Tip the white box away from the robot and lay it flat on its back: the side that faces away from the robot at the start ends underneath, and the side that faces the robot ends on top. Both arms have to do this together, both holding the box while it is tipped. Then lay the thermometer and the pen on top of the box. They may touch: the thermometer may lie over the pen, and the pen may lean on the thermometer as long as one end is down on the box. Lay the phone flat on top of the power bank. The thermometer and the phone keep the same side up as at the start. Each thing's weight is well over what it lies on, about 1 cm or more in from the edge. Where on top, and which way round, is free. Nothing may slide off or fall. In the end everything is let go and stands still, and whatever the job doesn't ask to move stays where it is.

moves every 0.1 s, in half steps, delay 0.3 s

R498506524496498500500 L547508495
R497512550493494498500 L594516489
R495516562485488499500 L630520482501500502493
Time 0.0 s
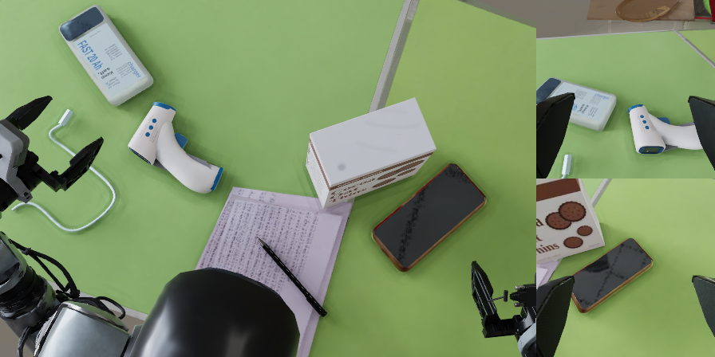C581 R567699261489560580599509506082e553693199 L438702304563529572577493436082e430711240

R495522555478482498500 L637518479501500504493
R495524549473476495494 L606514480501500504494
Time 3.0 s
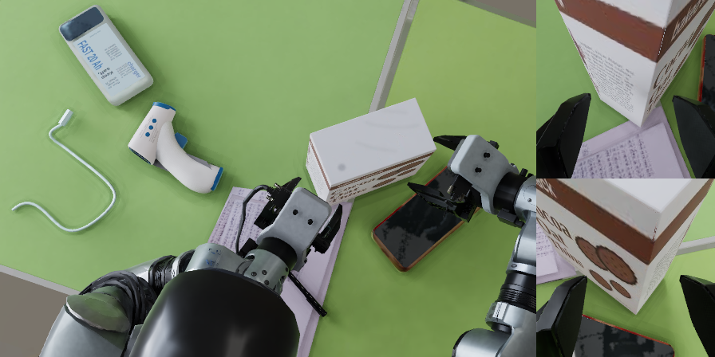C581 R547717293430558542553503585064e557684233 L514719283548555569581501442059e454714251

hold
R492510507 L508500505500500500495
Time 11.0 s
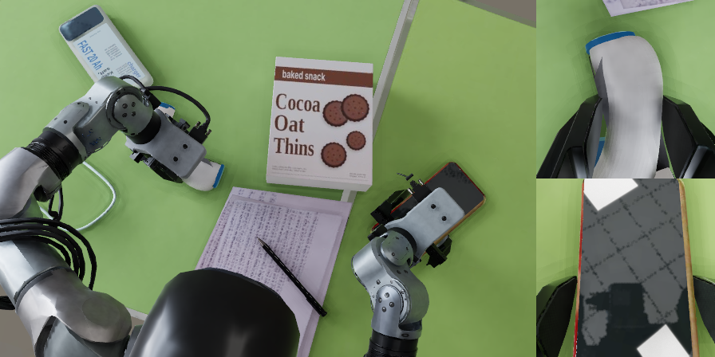C581 R554743279552574542563500422078e530710216 L467741295541585467438499421039e424684274

R497484499 L497476499
R497466499 L497450499
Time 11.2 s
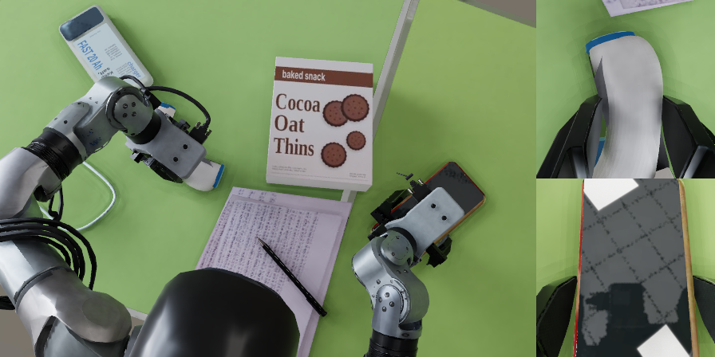C581 R554743279552574543563500423078e530710216 L467741295540586468438500422039e424684274

R498436501 L502404499
R505410507506502500490 L513370501
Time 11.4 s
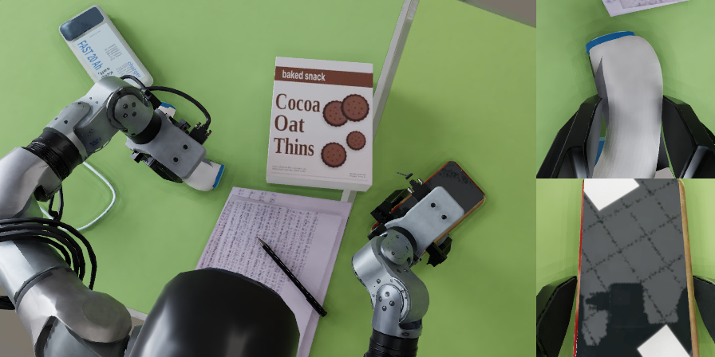C581 R554743279552575542564499423078e530710216 L466741295539586468438499422039e424683274

R505428507506502500490 L513402500500500494490
R503462503e489500517 L513450495498500494490
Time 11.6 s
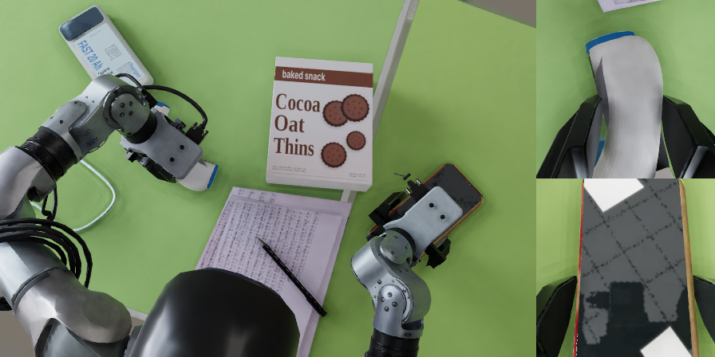C581 R553741278551576541564498423078e530710217 L465737295537587468437498422039e422681273

R503486501e488502507 L511484496496500495490
R506486504506502498490 L507488502
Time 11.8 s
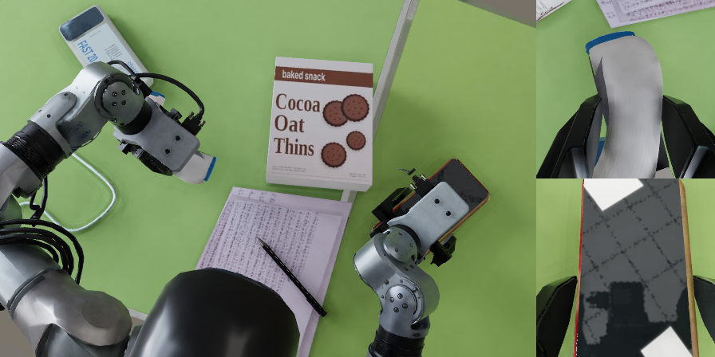C581 R554733279551575541564499423078e531710219 L465725295537587469437499422039e420676273

R510484505505502496490 L508488504
R507486506505502496490 L508490504
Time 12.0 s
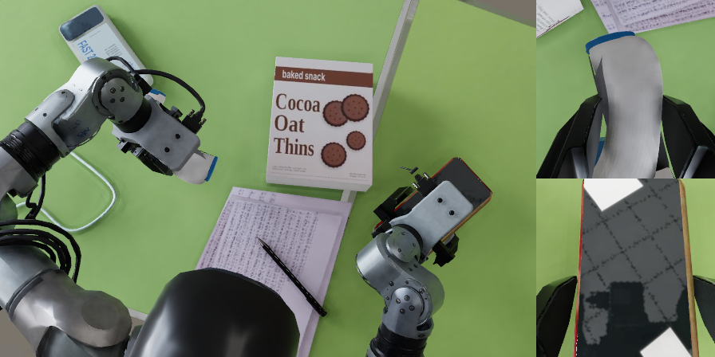C581 R552733279549577541565500424078e530710220 L466724294537587467437498422039e420675273

R504490505 L505492502
R503494503 L504494500
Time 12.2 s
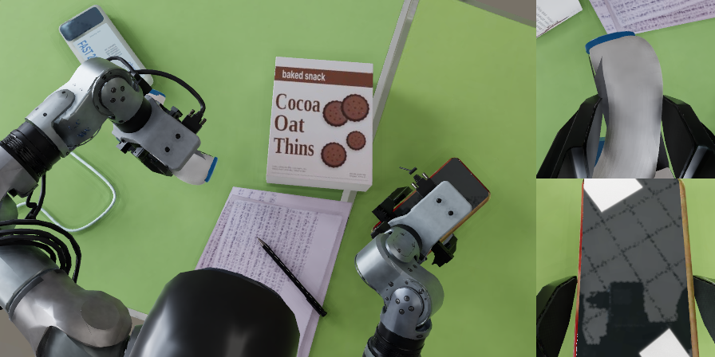C581 R553732279550576541564499424078e529710221 L466724295537587467438497422039e420675273

L503496501
hold
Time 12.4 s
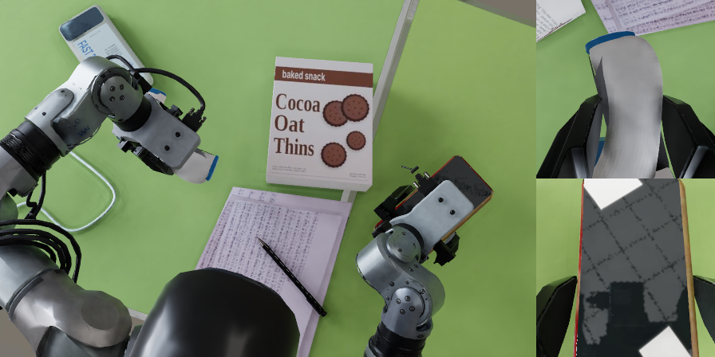C581 R554732279551575542564499423078e530710221 L466723295538586467438498422039e420675273

hold
hold
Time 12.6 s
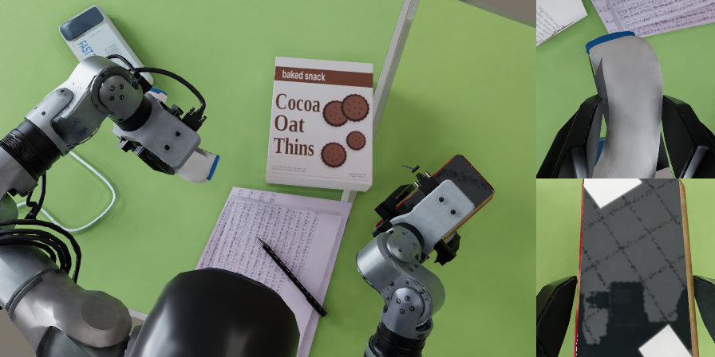C581 R554731279551575542564500423078e530710221 L467723295539586467437499422039e420675273

hold
L536482510500492500490
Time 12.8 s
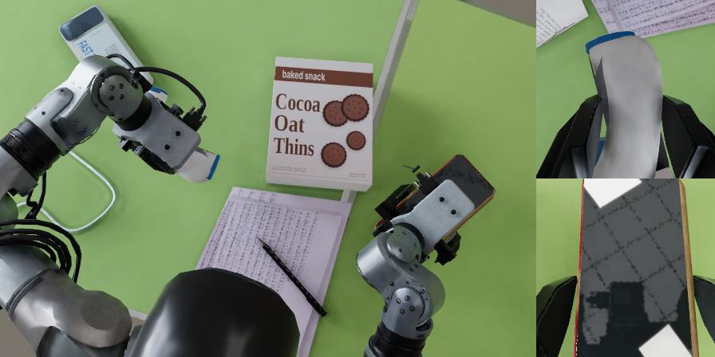C581 R554731279551575542564500423078e530710221 L467723295539586467437499422039e421675274

L570462523500486500490
L612460533500478500490
L627476538499470503490
L634494544498464507490
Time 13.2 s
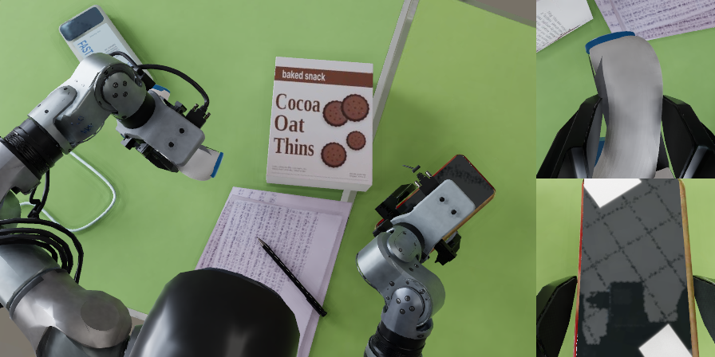C581 R554731279551575542564500423078e530710221 L473719297541586469440501420039e424675276

Re484504504 L631504554499460509490
Re481504505 L620514554501464508490
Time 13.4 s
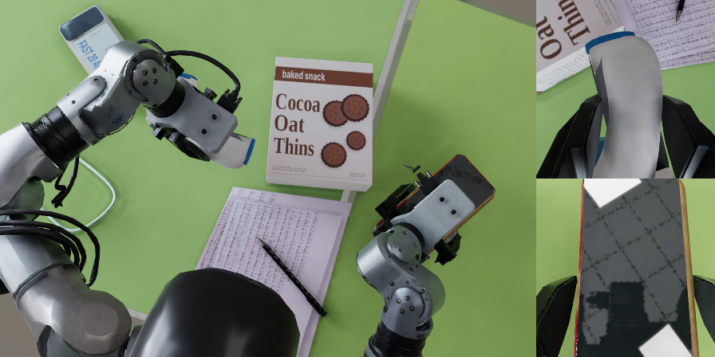C581 R554731279551575542564500423078e530710221 L486715299545584470444501417039e431676281

L607520554503468508490
R505500496 L579528547505476507490
